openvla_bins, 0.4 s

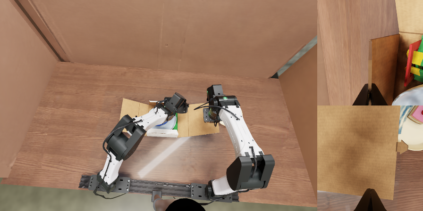R 276 67 821, 21 29 93, 98 -5 -20, 0. L 73 -15 955, 14 -26 95, -4 96 27, 3. Camera 932, 2 -44 -90

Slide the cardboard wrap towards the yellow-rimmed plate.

170 122 144 106 144 133 0 127 132 128 157 129 128 0
